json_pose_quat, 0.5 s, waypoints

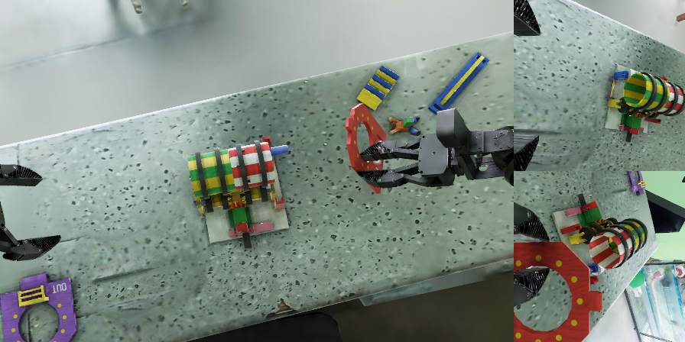R 405 -270 152, 25 79 -57, 93 -35 -8, 31. L 401 301 211, 15 -56 -82, -97 -25 -1, 105. Camera 148 -13 1018, 31 -5 -95, -17 -99 0
{"right": {"position": [0.405, -0.270, 0.152], "rotation": [0.292, -0.737, -0.491, -0.361], "gripper": 0.031}, "left": {"position": [0.401, 0.301, 0.211], "rotation": [0.183, 0.752, -0.586, 0.240], "gripper": 0.105}}

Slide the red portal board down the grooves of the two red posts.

{"right": {"position": [0.405, -0.182, 0.172], "rotation": [0.466, -0.527, -0.518, -0.486], "gripper": 0.000}, "left": {"rotation": [0.184, 0.751, -0.587, 0.240]}}
